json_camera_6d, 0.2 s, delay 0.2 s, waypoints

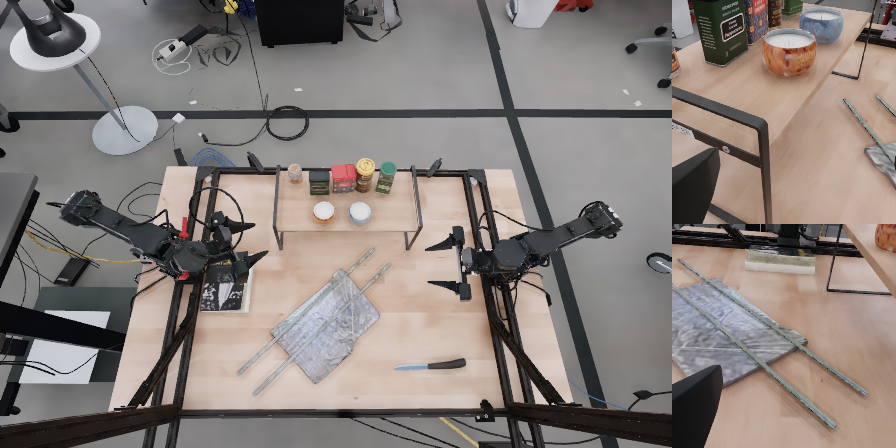R 248 108 899, -94 10 31, 1 -94 33, 80. L -202 40 885, 82 -25 51, 47 80 -37, 80. Camera 1027, 3 -43 -90
{"right": {"position": [0.248, 0.108, 0.899], "rotation": [-0.327, -0.314, -0.891, 0.007, -0.944, 0.330], "gripper": 0.080}, "left": {"position": [-0.202, 0.040, 0.885], "rotation": [0.313, -0.549, -0.775, 0.474, 0.797, -0.373], "gripper": 0.080}}

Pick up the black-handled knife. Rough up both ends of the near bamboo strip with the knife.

{"right": {"position": [0.252, 0.148, 0.893], "rotation": [-0.460, -0.297, -0.837, -0.008, -0.941, 0.338], "gripper": 0.048}, "left": {"position": [-0.188, 0.086, 0.870], "rotation": [0.437, -0.609, -0.661, 0.498, 0.776, -0.387], "gripper": 0.040}}
